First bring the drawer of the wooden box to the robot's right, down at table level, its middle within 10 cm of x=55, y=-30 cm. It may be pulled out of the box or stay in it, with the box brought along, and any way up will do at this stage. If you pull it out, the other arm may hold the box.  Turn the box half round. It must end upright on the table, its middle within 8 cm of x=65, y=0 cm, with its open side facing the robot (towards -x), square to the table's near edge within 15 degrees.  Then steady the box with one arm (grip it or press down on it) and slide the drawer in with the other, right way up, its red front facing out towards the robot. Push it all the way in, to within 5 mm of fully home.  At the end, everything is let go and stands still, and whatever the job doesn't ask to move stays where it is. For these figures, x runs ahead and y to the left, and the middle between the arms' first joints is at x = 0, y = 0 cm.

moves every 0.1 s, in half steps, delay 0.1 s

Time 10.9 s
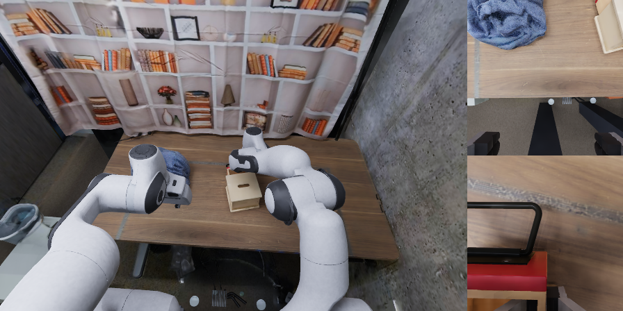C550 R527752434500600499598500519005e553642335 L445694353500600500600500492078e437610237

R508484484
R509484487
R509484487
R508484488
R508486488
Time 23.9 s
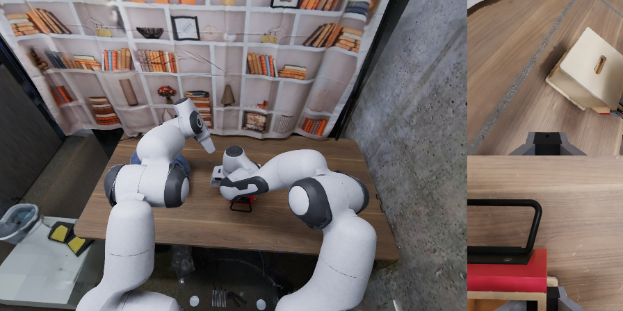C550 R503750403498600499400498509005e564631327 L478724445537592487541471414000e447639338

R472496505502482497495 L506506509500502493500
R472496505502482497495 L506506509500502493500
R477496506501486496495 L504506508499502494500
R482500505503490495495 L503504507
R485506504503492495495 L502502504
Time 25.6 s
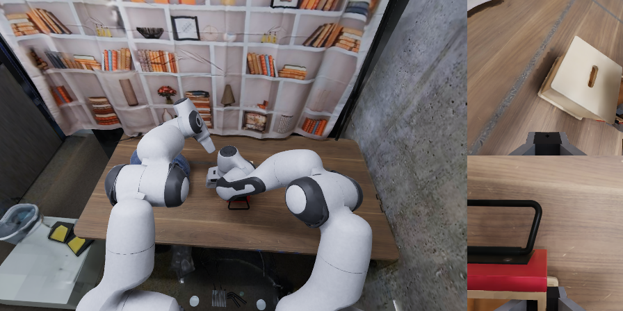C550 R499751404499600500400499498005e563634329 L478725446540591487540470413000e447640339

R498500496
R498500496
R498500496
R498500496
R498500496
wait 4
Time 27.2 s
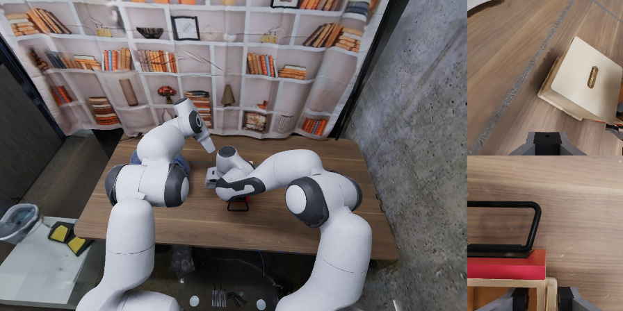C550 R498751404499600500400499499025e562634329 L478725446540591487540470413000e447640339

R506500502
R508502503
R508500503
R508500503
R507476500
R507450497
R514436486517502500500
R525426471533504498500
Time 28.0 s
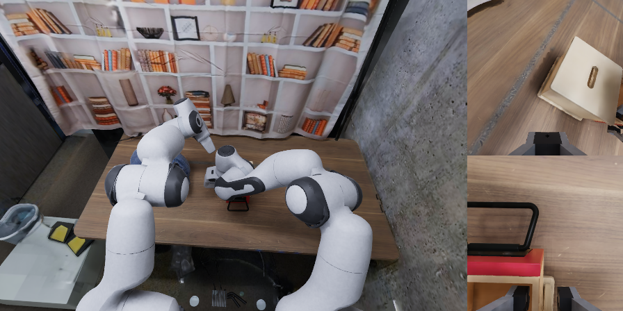C550 R497749404499600500400499498023e562633328 L478725446540591487540470413000e447640339

R540442447547504498500
R555460421554504495500
R568482406555504496500 L521508495
R568490406553504497500 L539516488
R553488425536504500500 L537516489
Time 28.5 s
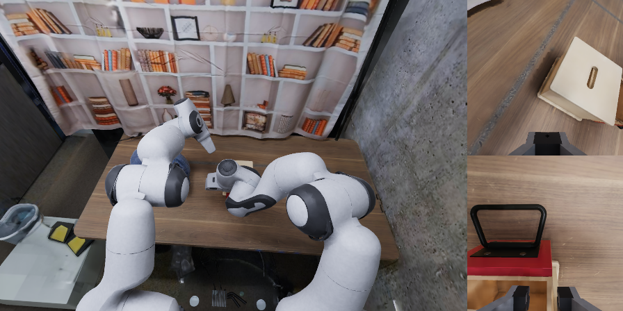C550 R503743397501594534400501500023e559622317 L480725446540591486539469413000e447641339

R541494443531504501500 L553524482
R529492464523502501500 L538518487
R528506468525502502500 L549524480
R525508473519502503500 L536516483500492500500
R524506475517502504500 L530514484500492500500
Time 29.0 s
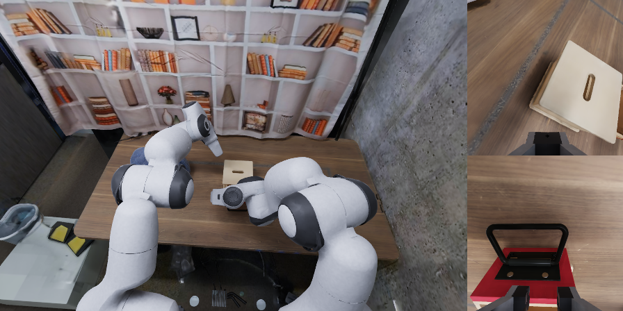C550 R507745391502586550400501502023e555618312 L488728444540590486537470412000e450642340

R525520481523502501500 L541520479499492502500
R527538485532504500500 L558526474501494503500
R523540484529504500500 L557526476501494503500
R515544481524504500500 L560534475501494503500
R514544483520502499500 L557538476501494503500
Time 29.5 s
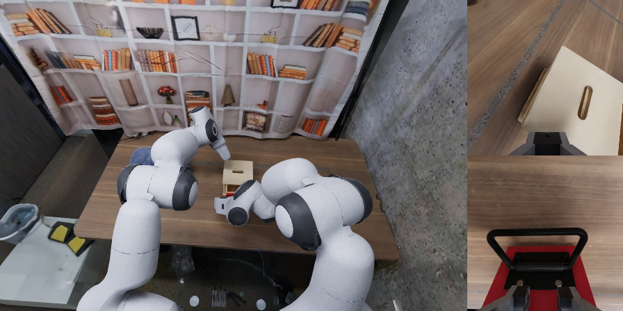C550 R511749391502575566400500503023e553619313 L498732441540590485537469412000e453642339

R513530485513502499500 L543540483502494501500
R513520485 L531540487500492500500
R513510487 L514532493500492500500
R512504489 L503524495500492500500
R513502492 L499516497502494501500
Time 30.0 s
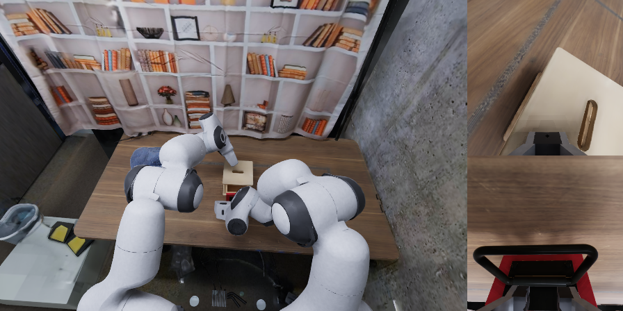C550 R511753391503569572400499504023e552621316 L505740439540590486537469413000e457645340

R513502492 L499510497502494501500
R512502493 L501510496
R512502496 L501510496
R512502496 L501512496
R513502499 L502512497
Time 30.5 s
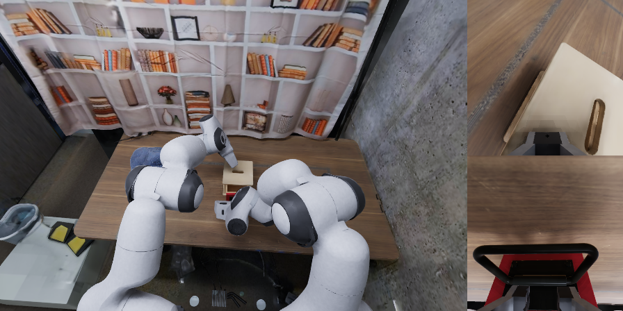C550 R511753391503569572400499504023e552621316 L505741439540591486538470413000e457645341

R513504499 L503514495
R513504499 L503518495
R514506500 L503522495
R514506500 L503526495
R514508507 L503526495
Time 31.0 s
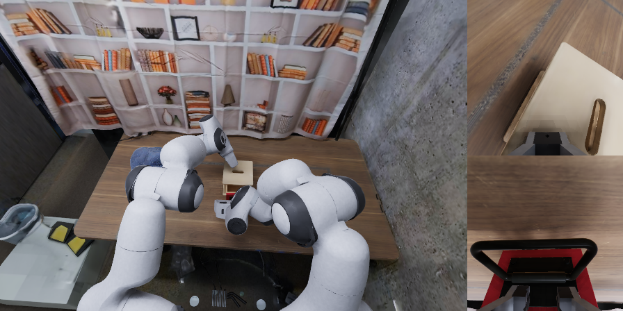C550 R511753392503568573400499504023e552621316 L505741439540591486538470413000e457646341

R516508516 L503526495
R516510530 L503526495
R517512543 L503526495
R517514550494498498500 L503526495
R518516556492496497500 L503526495
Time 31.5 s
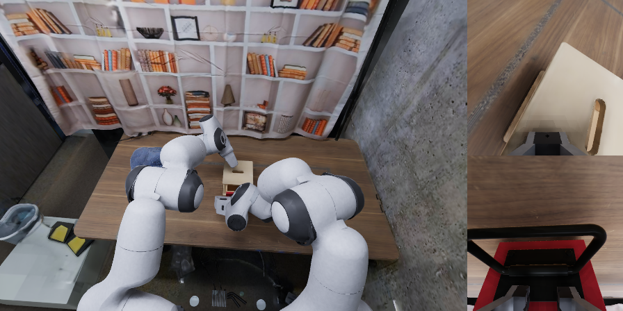C550 R511752398503567574400498506023e552623318 L505741439540591486538470413000e457646341

R518516556491496496500 L503526495
R519516554491496496500 L503526495
R519516544491496496500 L502526494
R517514536491498496500 L500526493
R515514527491498496500 L500526493
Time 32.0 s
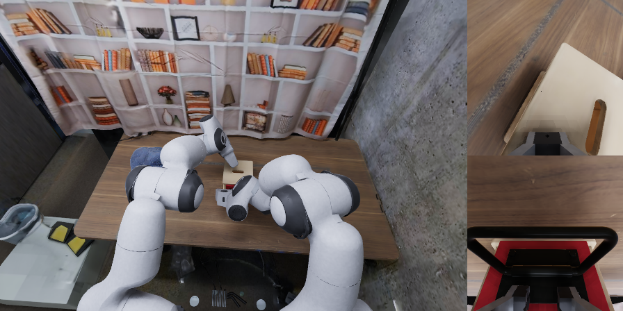C550 R512752407503567574400498505023e552626322 L505741439540591487538470413000e457646341

R515512520491498496500 L500526493
R517512518491498496500 L500526493
R515512513491498496500 L500526493
R517512514491498496500 L500526493
R517512514491498496500 L500526493
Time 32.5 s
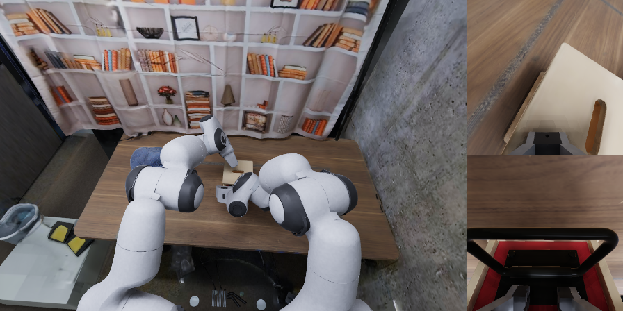C550 R512752411502566575400498505023e552628323 L505741440540591487538470413000e457646341

R517510514491498496500 L500526493
R515510513491500496500 L499526490
R517512511491500496500 L499526490
R515512510491500496500 L499526490
R516512508491500496500 L501526488
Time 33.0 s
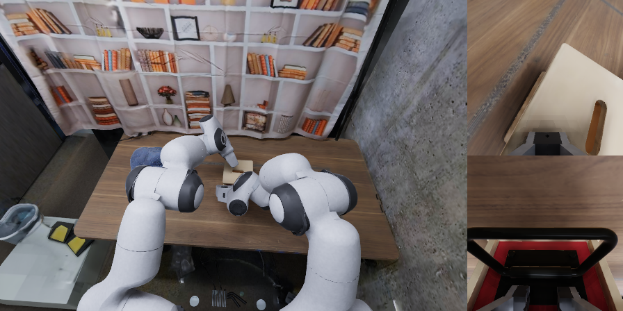C550 R512752411502567574400499504023e552629324 L505741440540591488539471412000e457646341

R516512508491500496500 L499526487
R516512508492500497500 L499526487
R516512508492500497500 L499526487
R516512508492500497500 L499526487
R516512508492500497500 L499526487
R516512508492500497500 L499526487
R516512508492500497500 L499526487
R516512508492500497500 L499526487
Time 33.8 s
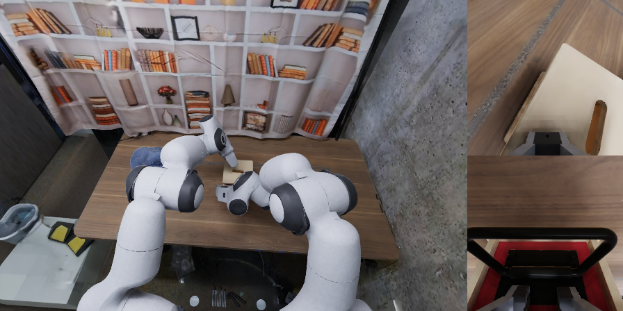C550 R512752412502567574400498504023e553629324 L505741440540591488539471412000e457646341

R516512508492500497500 L499526487
R514512507492500497500 L499526487
R514512507493500496500 L499526487
R514512507495502497500 L499526487
R514512507495502497500 L499526487
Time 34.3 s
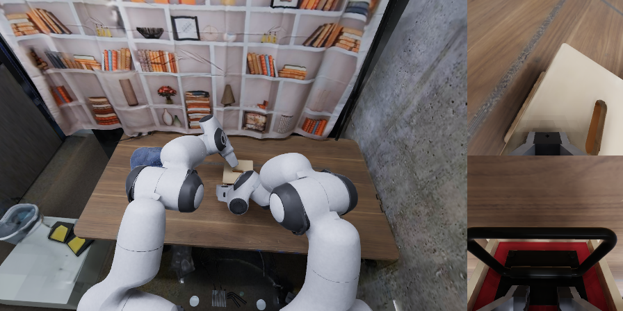C550 R512752412502568573400498504023e553628323 L505741440540591488539471412000e457645340

R513506487495502497500 L499508487
R512500467495502497500 L499490487
R517476435495502497500 L486456486496498502540
R521450401495502497500 L473424482496498502540
R529414382495502497540 L447400481497498501540
R536382375497502498540 L425386476496498502540
R536396399499502497540 L433408474496498502531
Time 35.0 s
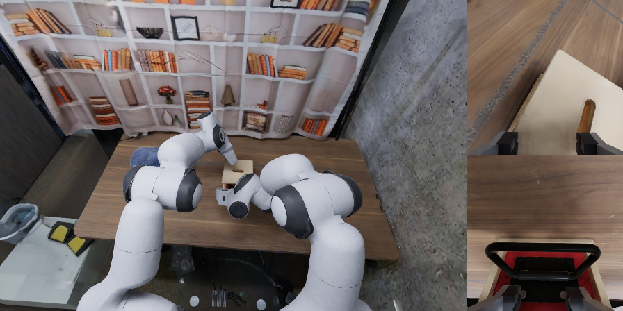C550 R512747402502570572400499503060e553623317 L502733441542590488539470413061e455642339

R538408412499502497519 L437426468498498503517
R536428421498502496507 L447442464
R529456435 L465462467498502506500
R526474450495502497500 L475472469497504505500
R522488460495502497500 L482480473498504506500
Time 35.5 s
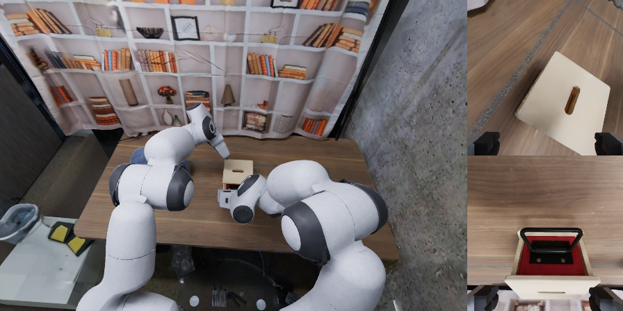C550 R515735394501568573400498503078e555613304 L495724440542590488541470414078e451636336

R520494467495502497500 L485482476499504504500
R518496469495502497500 L484484477499504504500
R517494471495502497500 L484482477499504504500
R519494472495502497500 L486482478499504504500
R519494472495502497500 L485480480
R519494472495502497500 L485480480
R519494472495502497500 L485480480
R519494472495502497500 L485480480
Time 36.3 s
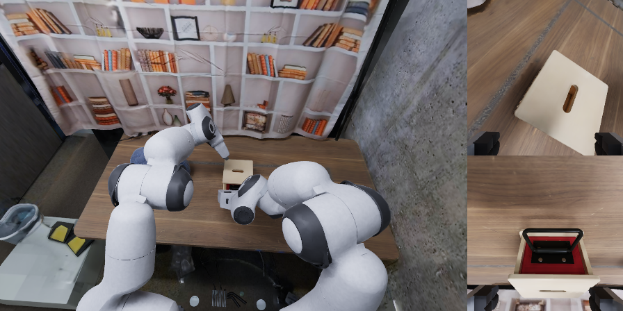C550 R515735393502568573400498504078e555612303 L495725439542590488540469414078e451635335

R518492473 L485480480
R513490480 L485482480
R508490488 L487486484
R503494495 L491492489
R504498498 L494500494
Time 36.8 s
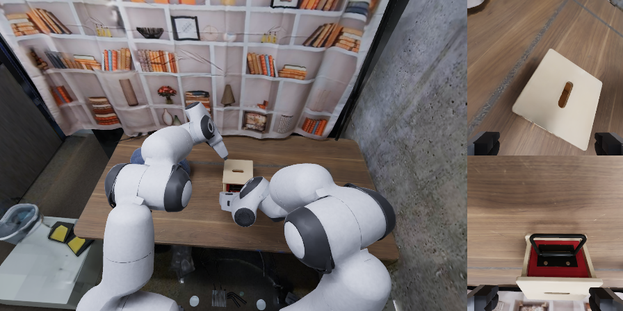C550 R517734390503569572400500505078e555611300 L493722437542590487540469414078e450633334

L496504495
L497506498
L497504498
hold
hold
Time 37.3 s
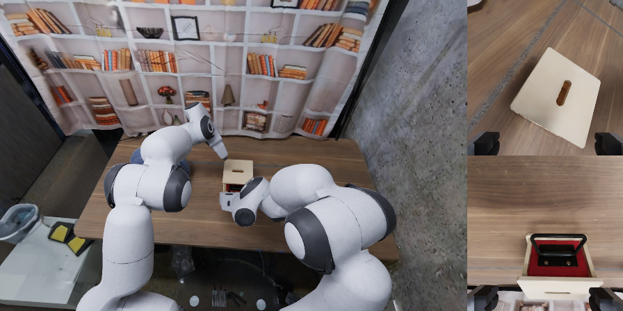C550 R517734390503569572400500505078e555611300 L493722437541590487540469414078e450633333

hold
hold
hold
hold
hold
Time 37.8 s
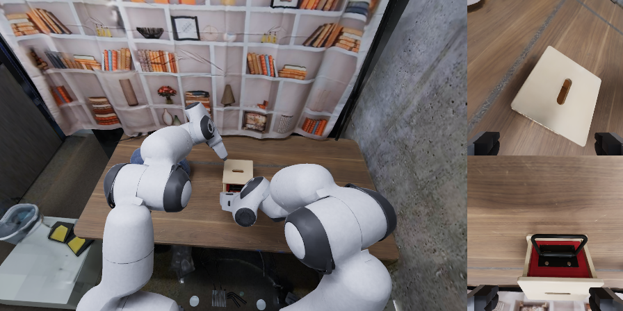C550 R517734390503570572400500505078e555611300 L493722437541590487539469413078e450633333

hold
hold
hold
hold
hold
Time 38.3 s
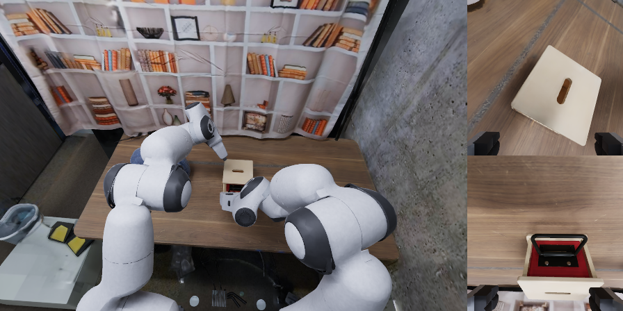C550 R517734390503570572400500505078e555611300 L492722436540591487539470413078e450633333

hold
hold
hold
hold
hold
